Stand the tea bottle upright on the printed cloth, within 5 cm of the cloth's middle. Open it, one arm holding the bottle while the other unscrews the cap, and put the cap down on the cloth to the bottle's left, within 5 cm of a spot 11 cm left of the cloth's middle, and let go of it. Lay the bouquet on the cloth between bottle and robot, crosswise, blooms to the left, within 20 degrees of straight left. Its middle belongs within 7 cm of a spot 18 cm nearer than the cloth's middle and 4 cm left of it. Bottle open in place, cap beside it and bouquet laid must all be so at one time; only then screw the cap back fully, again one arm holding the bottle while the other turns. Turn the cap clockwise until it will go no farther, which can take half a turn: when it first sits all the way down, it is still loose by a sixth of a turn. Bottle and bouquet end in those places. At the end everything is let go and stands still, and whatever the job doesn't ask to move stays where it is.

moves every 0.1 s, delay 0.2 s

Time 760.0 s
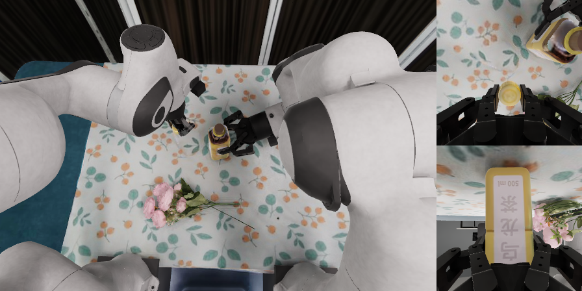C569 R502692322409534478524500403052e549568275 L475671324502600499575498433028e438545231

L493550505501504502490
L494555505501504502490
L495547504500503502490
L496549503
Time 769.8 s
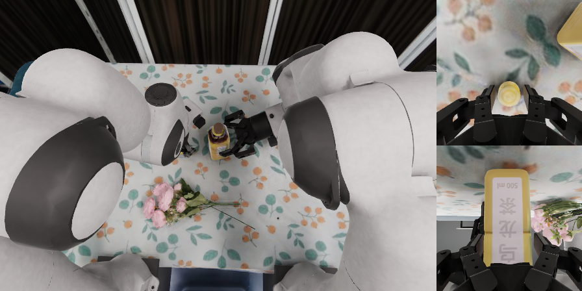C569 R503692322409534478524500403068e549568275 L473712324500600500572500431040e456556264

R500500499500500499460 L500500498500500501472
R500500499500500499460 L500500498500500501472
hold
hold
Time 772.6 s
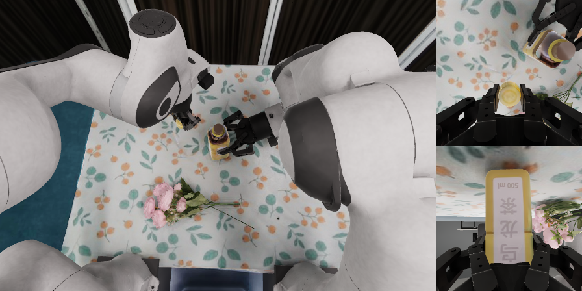C569 R502692322409535478524500403052e549568275 L479663325500600500572500431028e437545229

L535491493
L533494495
L529496498
L526498499
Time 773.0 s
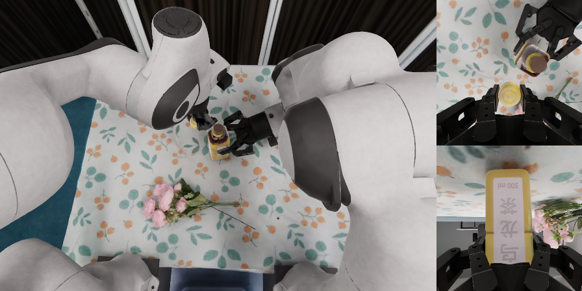C569 R502692322409535478524500403052e549568275 L490659323500600502572502430028e438545228

L525498499
L522498499497499499490
L519497498497499499490
L516497498
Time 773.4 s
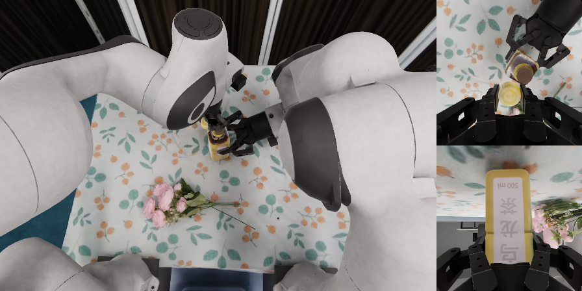C569 R502692322409535478523500403052e549567275 L497659323499600502572502430028e440545230

L515497498
L515496497
L515496497
L513496497
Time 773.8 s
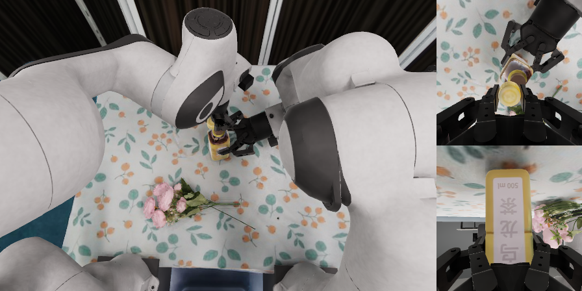C569 R503692322409535478523500403052e549567275 L500660323500600502572502430028e442545232

L510497498
L508497498
L506497498
L506496498
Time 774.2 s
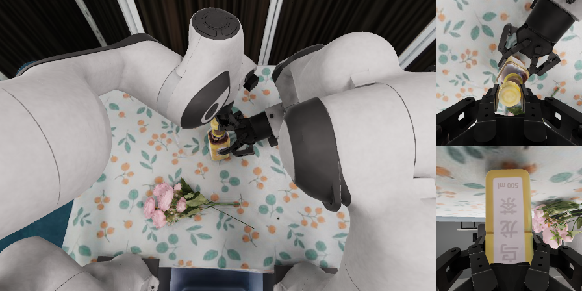C569 R503692322409535478524500403052e549567275 L502660323499600502572502430028e442545232

L505496497
L504496498
L502498500
hold
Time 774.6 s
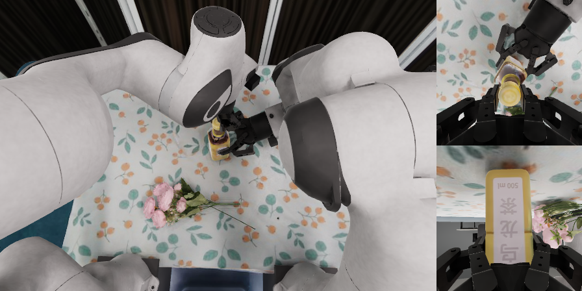C569 R503692322409535478524500403052e549567275 L504659322500600500572500431028e443545233

L498501502
L497501501
L498501501
hold
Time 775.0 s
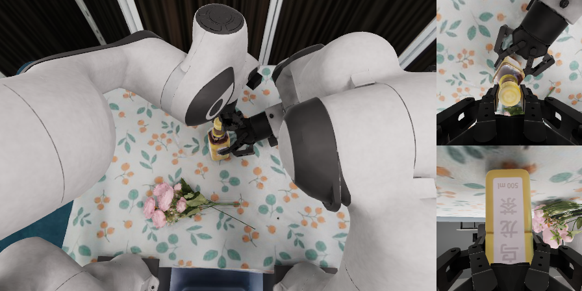C569 R503692322409535478524500403052e549567275 L504659322500600500572500431028e443545233

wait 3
L500502500
L499505500
L499508500
L499511500
L500512500
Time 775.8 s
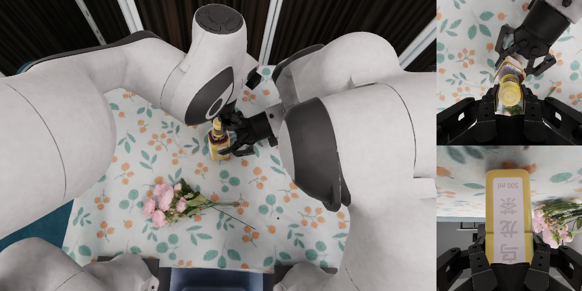C569 R503692322409535478524500403052e549567275 L504659322500600499572500431028e443545233

L500513501
L500512501
L500512501
L500512501
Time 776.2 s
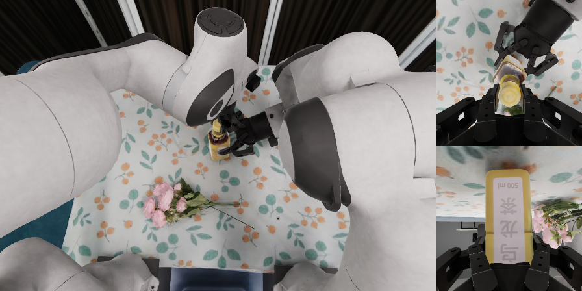C569 R503692322409535478524500403052e549567275 L504662322499600498573500431028e444546235

L500512500
L499512500
L499513499
L499512500503500499490
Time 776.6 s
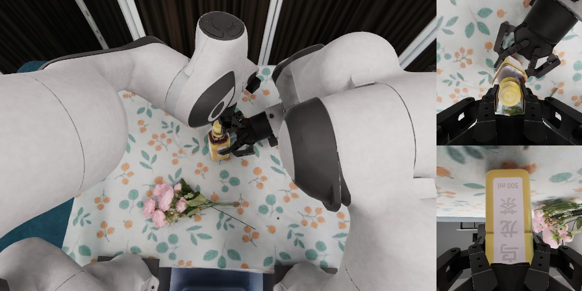C569 R503692322409535478524500403052e549567275 L504664322499600498573499431028e445546236

L500512501503500499490
L500510501
L500508501
L500506501503500499490
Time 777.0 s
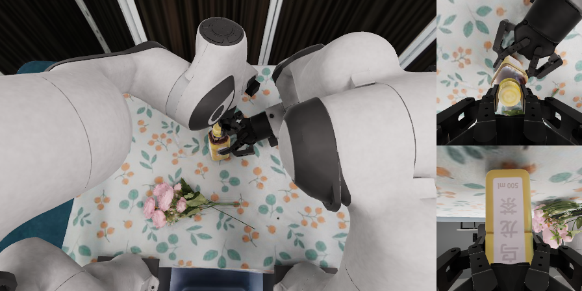C569 R503692322409535478523500403052e549567275 L504666322499600498573499431028e446546237

L500505501503500498490
L499505501503500499490
L499505501503500499490
L499505501503500499490
L499504501
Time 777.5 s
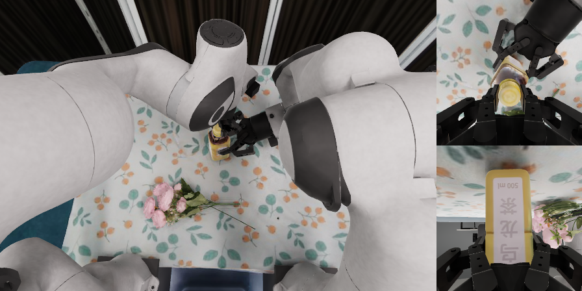C569 R503692322409535478523500403052e549567275 L504667322499600498572499431028e446546237

L499504501
L498504501
L498504501
L498504500
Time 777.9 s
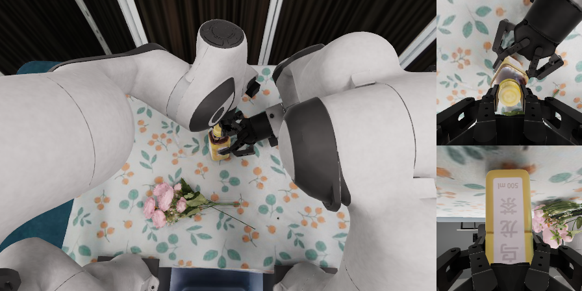C569 R503692322409535478523500403052e549567275 L504667322499600498572500431028e446546237

L498504500
R498500500 L498504500
R498500500 L498504500
R498499500 L498506500502508499490
R498499500 L498507500502516499490
R498499500 L498508500502523499490
R498499500 L498508500501526499490
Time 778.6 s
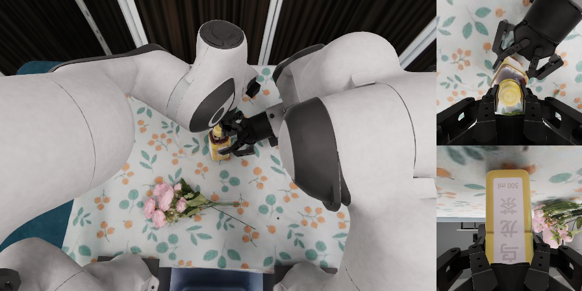C569 R503692322409535478523500403052e549567275 L504667322499600499570500429028e446546237

R498499500 L498508500501528499490
R498499500 L498507500501528499490
R498499500 L498506500501529499490
R498499500 L498504500501529500490
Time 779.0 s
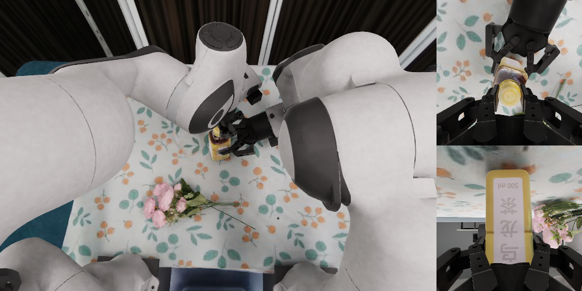C569 R503692322409535478523500403052e549567275 L504668322500600499551500414028e446546237

L498503500501529500490
L498502500501529500490
L498501500501529500490
L498500500501529500490
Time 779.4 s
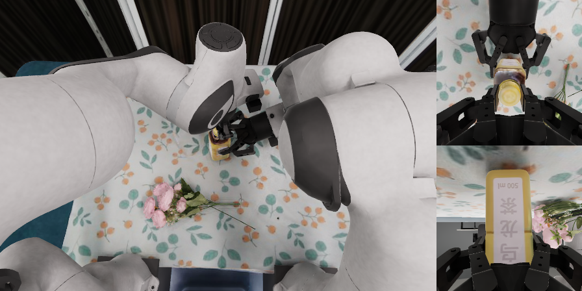C569 R503692322409535478523500403052e549567275 L504668322500600499526499403028e446546237

L498500500501534500490
L498501500501539500490
L498501500501543500490
L498501501501545500490
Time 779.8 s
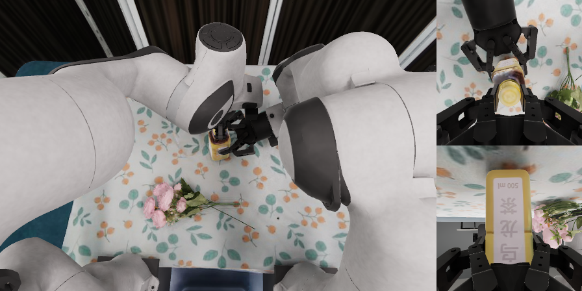C569 R503692322409535478523500403052e549568275 L504668322500600499501499400028e446546237

L498501500501546500490
L498501501501546500490
L498501501501546500490
L498501501501547500490
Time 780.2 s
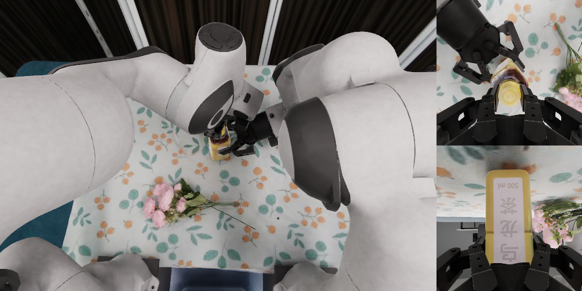C569 R503692322409535478523500403052e549568275 L504668322500600499459499409028e446546237

L498501501501534500490
L498500501501522500490
L499500500501513500490
L499500500501509500490
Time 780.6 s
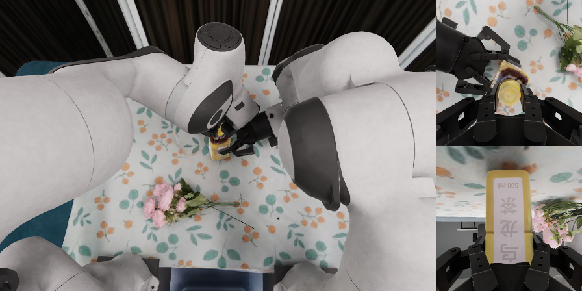C569 R503692322409535478524500403052e549568275 L504668322500600499426499433029e446546237

L500500500501508500490
L500500500501507500490
L500500500501506500490
R499500500500500501533 L500500500501506500527
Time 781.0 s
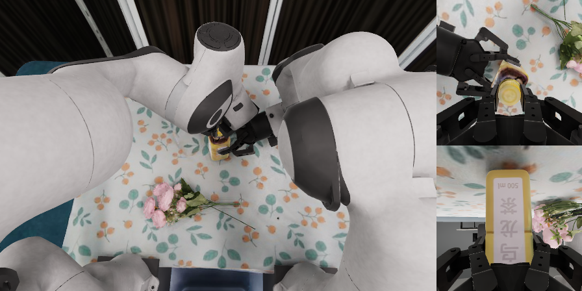C569 R503692322409535478524500403052e549568275 L504668322500600499423499436028e446546237

R500500500500500501533 L500500500501506500527
R500500500500500501533 L500500500501506500527
R502502502500500499525 L500500500501505500521
R510504506499502497512 L499498499501503500509
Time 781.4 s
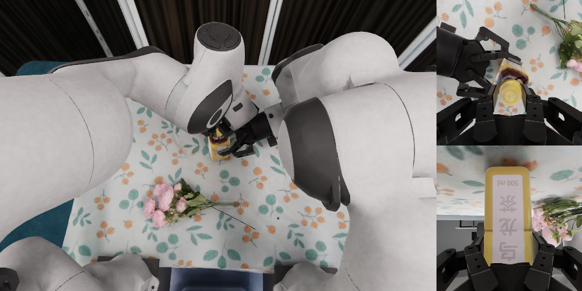C569 R501691321409533477525501403066e548568275 L504668322500600499422500438040e446546237

R514504508499503497500 L498496499
R521501509499503497500 L497485500
R528498510499503497500 L497475500
R542488513499502497500 L497458500
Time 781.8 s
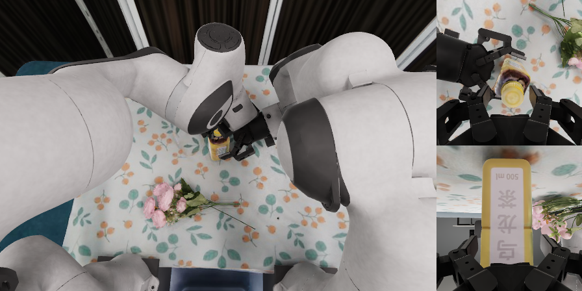C569 R500691321408532476526501403085e548568275 L505668322501600500420500441055e446546237

R553477515499502498500 L496442499
R561465517498502499500 L495429497
R564457518498503499500 L494422496
R548467513497503498500 L494440496
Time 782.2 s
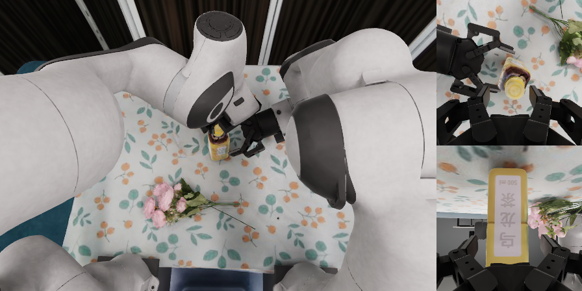C569 R509688323409534476526502404085e551566274 L505660323501600500419501441055e444546235

R530480508497503498500 L493461496
R514493502497502498500 L493481496
R505501499496501498500 L493493496499500503500
R504504497496500498500 L494496496499499503500
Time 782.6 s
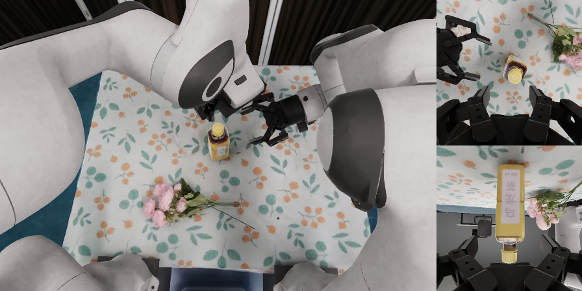C569 R522678327408533478524503403085e558563271 L505645323503600501419503441055e439545229

R505504498496500498500 L494496496499499503500
R505504499497501498500 L495495497
R504503500 L497494499
R504503501 L499494500
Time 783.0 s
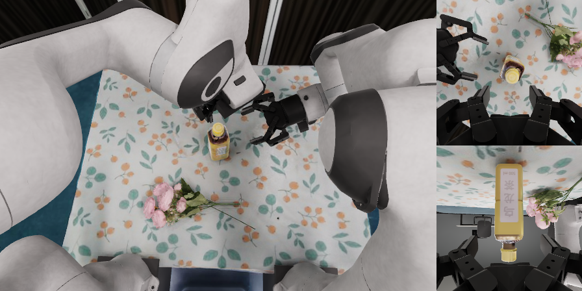C569 R522677327409534477525501403085e558562270 L504644322501600500419501441055e439545228

R504503501 L499495500
R504503501 L499497499
R503503501 L499499499
R502502501
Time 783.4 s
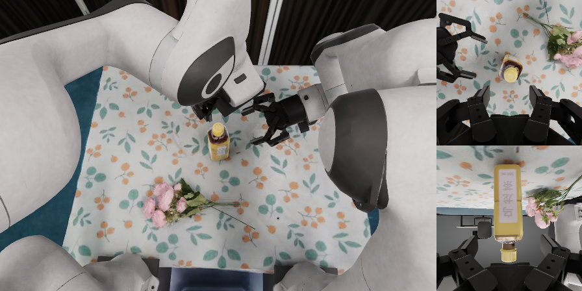C569 R522678327409534477524499403085e558562270 L504643323500600500419500441055e438545228

hold
hold
hold
hold
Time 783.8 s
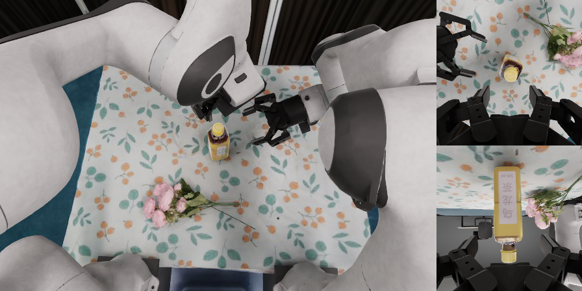C569 R523678327409534477524499403085e558563271 L504643323500600500420500440055e438545228

hold
hold
hold
hold
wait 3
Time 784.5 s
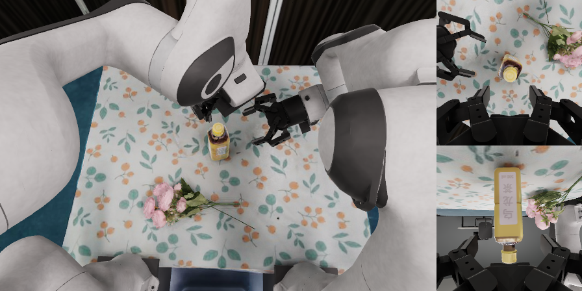C569 R523678327409534478524499403085e558563271 L504643322500600500420500440055e438545228

hold
hold
hold
hold
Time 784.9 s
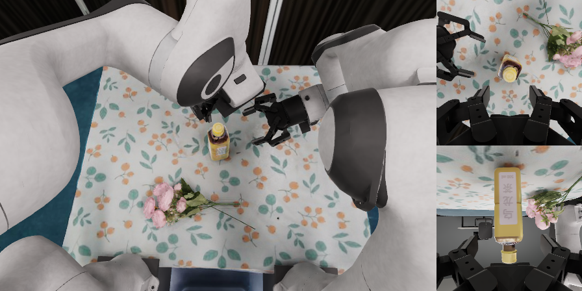C569 R523678327409534478524499403085e558563271 L504643322500600500420500440055e438545228

hold
hold
hold
hold
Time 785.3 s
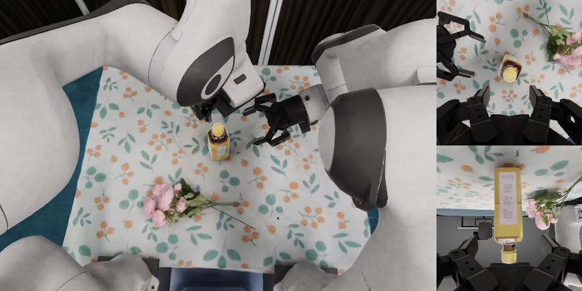C569 R523678327409534478524500403085e558563271 L504643322500600500420500440055e438545228

hold
hold
hold
hold
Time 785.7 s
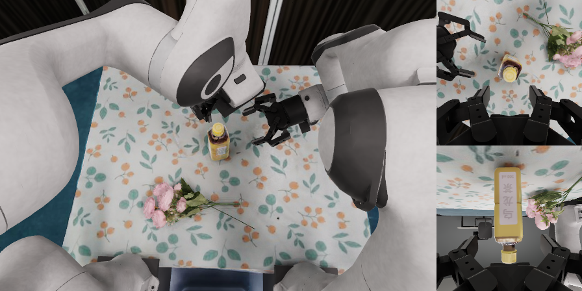C569 R523678327409534478524500403085e558563271 L504643322500600500420500440055e438545228

done
